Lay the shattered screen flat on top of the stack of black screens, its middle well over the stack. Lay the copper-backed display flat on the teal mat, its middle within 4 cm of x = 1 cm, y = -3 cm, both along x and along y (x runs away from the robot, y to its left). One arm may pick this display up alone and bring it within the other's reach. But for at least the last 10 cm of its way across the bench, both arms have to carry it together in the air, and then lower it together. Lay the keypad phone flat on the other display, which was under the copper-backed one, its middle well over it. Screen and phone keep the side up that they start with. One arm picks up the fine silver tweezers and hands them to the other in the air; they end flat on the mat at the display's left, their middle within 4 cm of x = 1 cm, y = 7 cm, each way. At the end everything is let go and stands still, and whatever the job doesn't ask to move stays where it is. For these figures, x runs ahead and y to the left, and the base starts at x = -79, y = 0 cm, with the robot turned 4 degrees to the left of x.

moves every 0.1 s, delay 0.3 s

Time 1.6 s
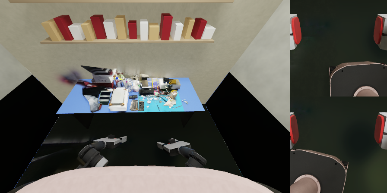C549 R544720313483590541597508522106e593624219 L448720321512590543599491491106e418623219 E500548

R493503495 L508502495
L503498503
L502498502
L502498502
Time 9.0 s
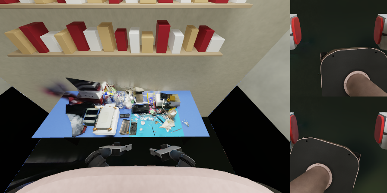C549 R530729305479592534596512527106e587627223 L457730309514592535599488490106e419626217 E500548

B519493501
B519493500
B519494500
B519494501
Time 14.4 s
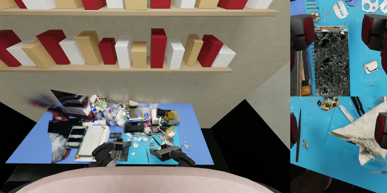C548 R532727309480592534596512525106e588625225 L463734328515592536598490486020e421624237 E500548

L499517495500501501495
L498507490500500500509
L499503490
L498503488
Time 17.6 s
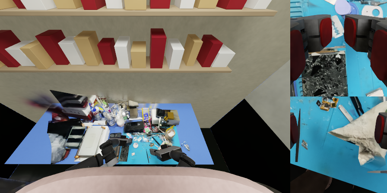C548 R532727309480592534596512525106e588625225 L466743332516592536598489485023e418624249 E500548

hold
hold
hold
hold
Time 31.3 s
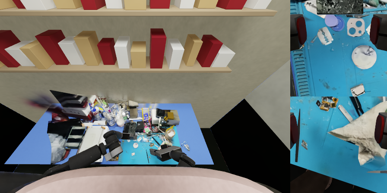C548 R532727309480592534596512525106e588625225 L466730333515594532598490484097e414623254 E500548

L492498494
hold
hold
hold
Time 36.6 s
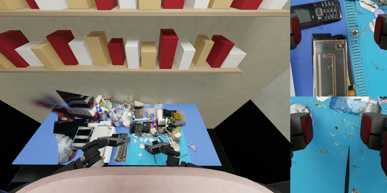C548 R508743314475591533595518524065e575627242 L446728324517590539598489482106e392631235 E500548

hold
R500500500500500500508
hold
hold
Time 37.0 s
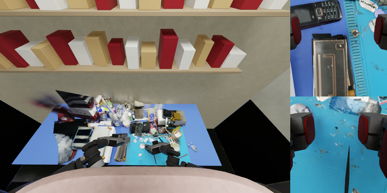C548 R508743314475591533595518524069e575627242 L446728324517590539598489482106e392631235 E500548

R500500500500500500506
hold
hold
R500499500500500500507
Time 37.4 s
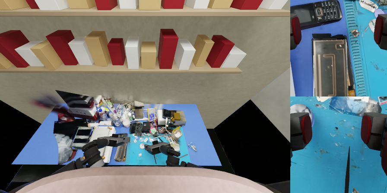C548 R508743314474591533595518524071e575627242 L446728324517590539598489482106e392631235 E500548

hold
hold
R501500500500500500507
hold
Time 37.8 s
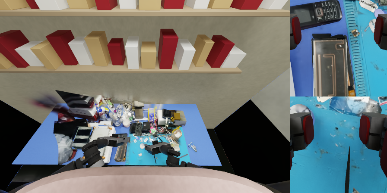C548 R508743314474591533595518524068e575627242 L446728324517590539598489482106e392631235 E500548

hold
R500500500500500500506
hold
hold
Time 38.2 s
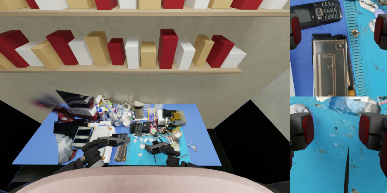C548 R508743314475591533595518524070e575627242 L446728324517590539598489482106e392631235 E500548

R500500499500500500506
hold
hold
R500500500500500500506
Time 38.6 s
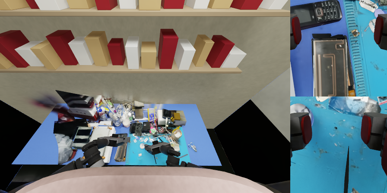C548 R508744314475591533595518524069e575627242 L446728324517590539598489482106e392631235 E500548

hold
hold
R500499500500500500505
hold
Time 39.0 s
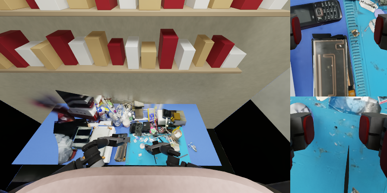C548 R508744314475591533595518524068e575627242 L446728324517590539598489482106e392631235 E500548

hold
hold
hold
hold
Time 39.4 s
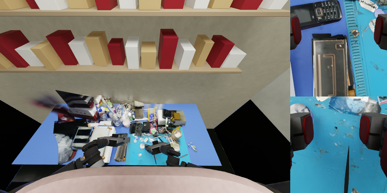C548 R508743314475591533595518524073e575627242 L446728324517590539598489482106e392631235 E500548

hold
hold
hold
hold
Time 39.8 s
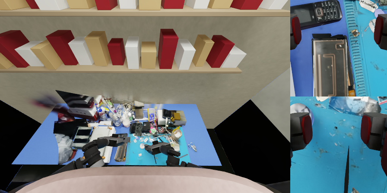C548 R508743314475591533595518524066e575627242 L446728324517590539598489482106e392631235 E500548

hold
hold
hold
hold
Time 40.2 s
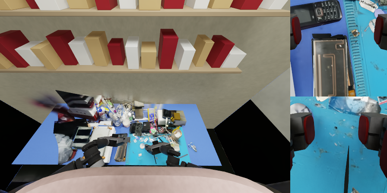C548 R508743314475591533595518524069e575628242 L446728324517590539598489482106e392631235 E500548

hold
hold
hold
hold
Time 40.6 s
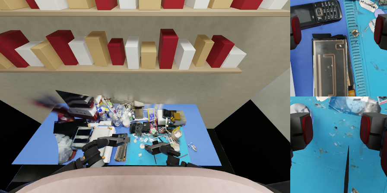C548 R508743314475591533595518524072e575628242 L446728324517590539598489482106e392631235 E500548

hold
hold
hold
hold
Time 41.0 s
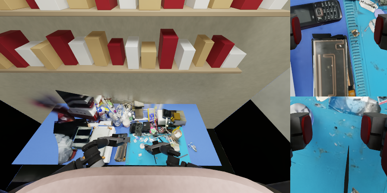C548 R508743314475591533595518524066e575628242 L446728324517590539598489482106e392631235 E500548

hold
hold
hold
hold
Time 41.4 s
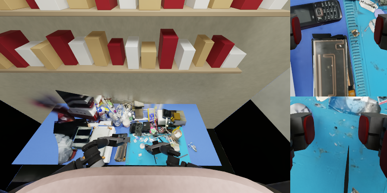C548 R508743314475591533595518524069e575628242 L446728324517590539598489482106e392631235 E500548

hold
hold
hold
hold
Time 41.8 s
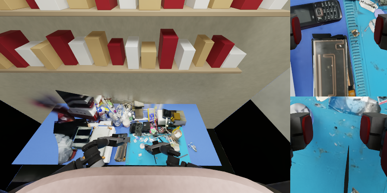C548 R508743314475591533595518524072e575628242 L446728324517590539598489482106e392631235 E500548

hold
hold
hold
R499502500500500500485
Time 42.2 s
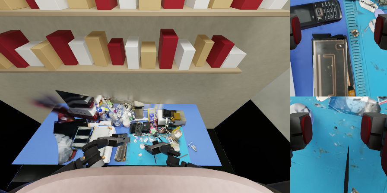C548 R508743314475591533595518524066e575627242 L446728324517590539598489482106e392631235 E500548

R498505500500500500482
R498505499500500500489
R499505499499500500481
R499506499499500500495
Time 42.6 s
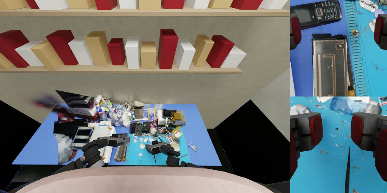C548 R507744314474591534595518524050e575627242 L446728324517590539598489482106e392631235 E500548

R499506499500499500491
R500505497
R501504496
R501504496
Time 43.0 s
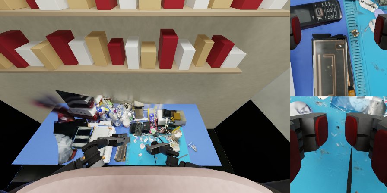C548 R506746314474591533595518525026e574627243 L446728324517590539598489482106e392631235 E500548

R501504496
R502502493
R502500490
R503500488
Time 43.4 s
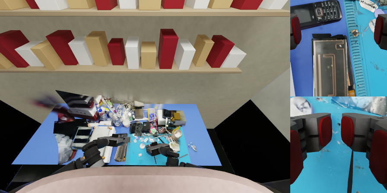C548 R506748313474591533595518525022e574627243 L446728324517590539598489482106e392631235 E500548

R503500487
R503501486
R503500486
R503500486
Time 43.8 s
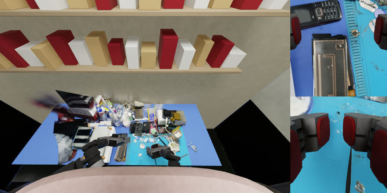C548 R508748308474591533595518525024e576628239 L446728324517590539598489482106e392631235 E500548

R503501486
R503500488
R502500491
R503488491499501499505
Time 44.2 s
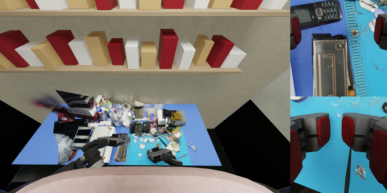C548 R509748303474591533595518525023e578629234 L446728324517590539598489482106e392631235 E500548

R503475491498501499507
R506481474496501501519
R512493457494501500522
R517499450493500499525e506497463
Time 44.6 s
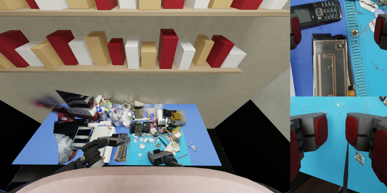C548 R510743298476592531596517524025e580630227 L446728324517590539598489482106e392631235 E500548

R515497450493500500518e503494462
R514502455493502500520
R512507461494501500513
R507509479497500500500
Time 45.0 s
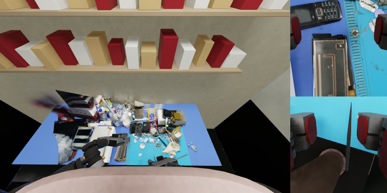C548 R515741279475594523596520522068e583629216 L446728324517590539598489482106e392631235 E500548

R502509494e494497495
R500508500e491498498
R499508500500501500506
R501505500
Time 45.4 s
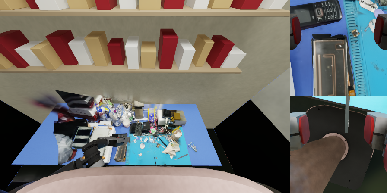C548 R518744270475595519596521521075e584628210 L446728324517590539598489482106e392631235 E500548

hold
R500500500500500500506
hold
hold
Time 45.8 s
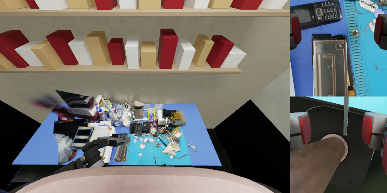C548 R518746270476595519596520521079e583628209 L446728324517590539598489482106e392631235 E500548

hold
hold
hold
hold
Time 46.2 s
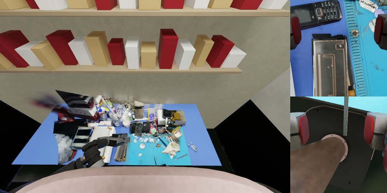C548 R518746270476595519596520521076e583628209 L446728324517590539598489482106e392631235 E500548

hold
R500500500500500500506
hold
hold
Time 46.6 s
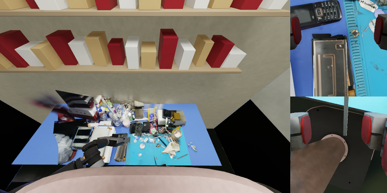C548 R518746270476595519596520521078e583628209 L446728324517590539598489482106e392631235 E500548

R500499500500500500506
hold
hold
R500500500500500500506
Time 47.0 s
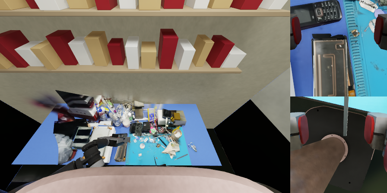C548 R518746270476595519596520521081e583628209 L446728324517590539598489482106e392631235 E500548

hold
hold
hold
hold
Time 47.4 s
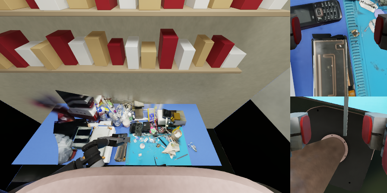C548 R518746270476595519596520521078e583628209 L446728324517590539598489482106e392631235 E500548

hold
hold
hold
R500500500499500500506
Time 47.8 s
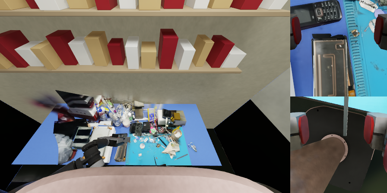C548 R518746270476595519596520521081e583628209 L446728324517590539598489482106e392631235 E500548

hold
hold
R500500499500500500507
hold
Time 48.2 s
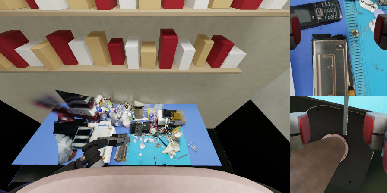C548 R518746270476595518596521520077e583628210 L446728324517590539598489482106e392631235 E500548

hold
R500500500500500500505
hold
hold
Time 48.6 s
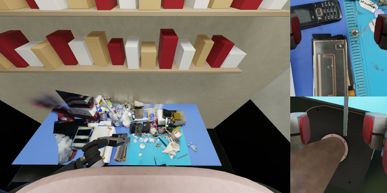C548 R518746270476595518596521520080e583628210 L446728324517590539598489482106e392631235 E500548

hold
hold
hold
hold
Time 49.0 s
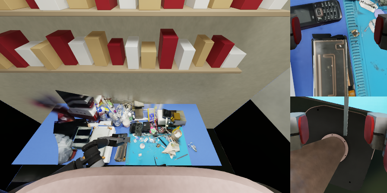C548 R518746270476595518596521520076e583628210 L446728324517590539598489482106e392631235 E500548

hold
R500500500500500500506
hold
hold
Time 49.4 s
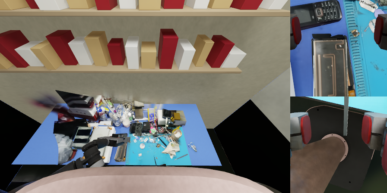C548 R518746270476595518596521520083e583628210 L446728324517590539598489482106e392631235 E500548

R500499500500500500506
hold
hold
hold
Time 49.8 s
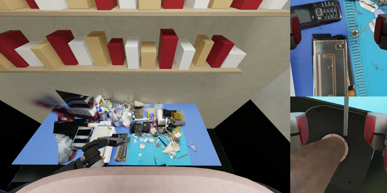C548 R518746270476595518596521520080e583628210 L446728324517590539598489482106e392631235 E500548

hold
R500500500500500500505
hold
hold
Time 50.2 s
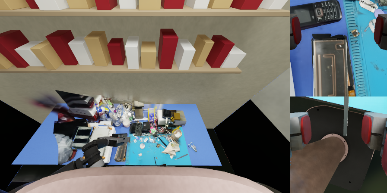C548 R518746270476595518596521520082e583628210 L446728324517590539598489482106e392631235 E500548

R500500500500500500507
hold
hold
R500500500500500500505
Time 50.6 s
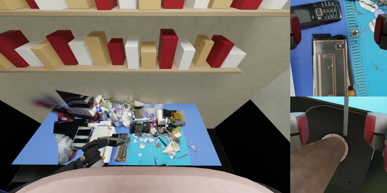C548 R518746270476595518596521520078e583628210 L446728324517590539598489482106e392631235 E500548

R502501498500499499476
R504502496500499499480
R504503495500499499495
R504503495500499499475
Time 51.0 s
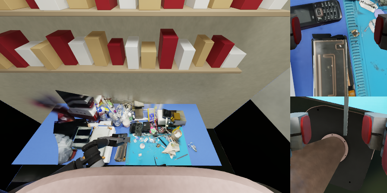C548 R519746270476595518596520520029e583628210 L446728324517590539598489482106e392631235 E500548

R503510497500499500508
R502517498500500500493
R502518499
R500515499
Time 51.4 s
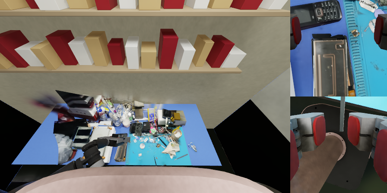C548 R520748268476595518596519522029e583628209 L446728324517590539598489482106e392631235 E500548

R500508500500500500482
R501502500500500500486
hold
R500500500500500500506
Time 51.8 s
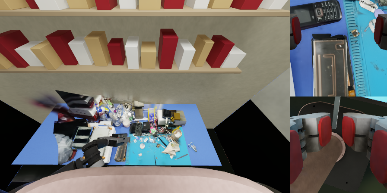C548 R520755267477596518596519522013e583628212 L446728324517590539598489482106e392631235 E500548

hold
hold
R500499500500500500507
hold
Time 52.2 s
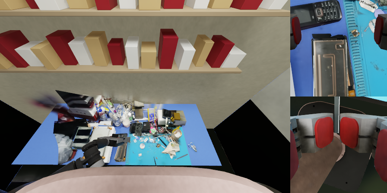C548 R520754268477596518596519522008e583628212 L446728324517590539598489482106e392631235 E500548

R500500500500500500505
R500500500500500500505
R500500500500500500505
hold
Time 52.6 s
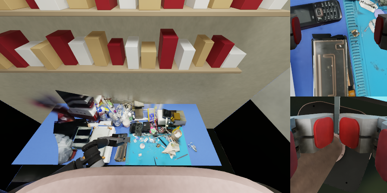C548 R520755268477596518596519522007e583628212 L446728324517590539598489482106e392631235 E500548

R500500500500500500506
R500495500500500500506
R500490500
R500481500500500500506
R500474500
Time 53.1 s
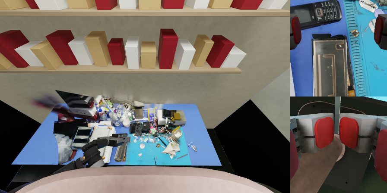C548 R521754267477596518596519522007e583628211 L446728324517590539598489482106e392631235 E500548

R499471500500500500505
R499471499
R499483500500500501505
R499496500500500501506e496497495
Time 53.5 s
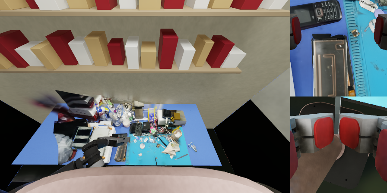C548 R521744268478596518596518522008e584627208 L446728324517590539598489482106e392631235 E500548

Re495498497
hold
hold
hold
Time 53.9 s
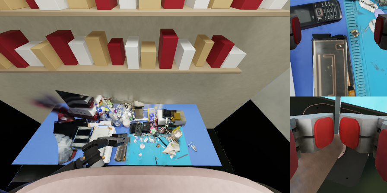C548 R521740268477596518596519522007e583627205 L446728324517590539598489482106e392631235 E500548

L503513512501501500460
L507527524502501500460
L505530524502501500466
L505529518501501500460
L501523504500501501508
